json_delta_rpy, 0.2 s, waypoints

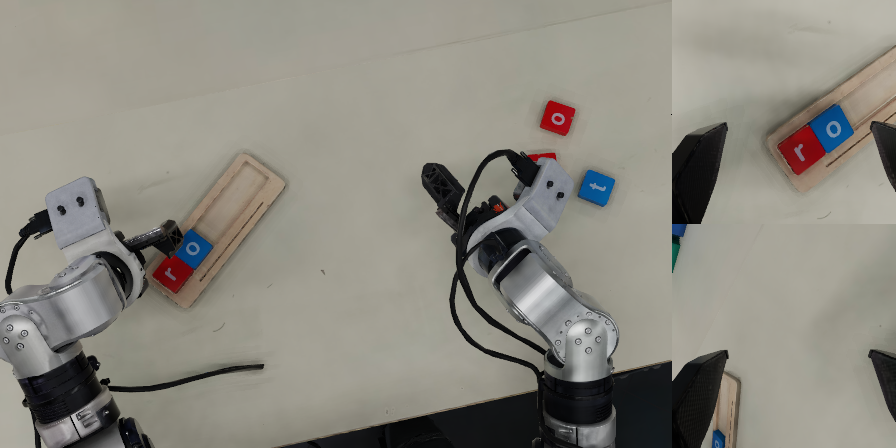R 341 -176 78, 75 15 -64, -47 -56 -68, 82. L 359 153 66, 47 -18 -87, 12 -96 26, 82. Camera 108 0 1013, 24 -5 -97, -21 -98 0

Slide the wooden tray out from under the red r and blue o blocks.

{"right": {"position": {"x": 0.4, "y": 2.8, "z": -3.3}, "rotation": {"roll": 0.3, "pitch": 1.5, "yaw": -0.3}}, "left": {"position": {"x": 0.8, "y": -1.2, "z": 3.0}, "rotation": {"roll": -0.1, "pitch": 0.1, "yaw": -0.4}}}
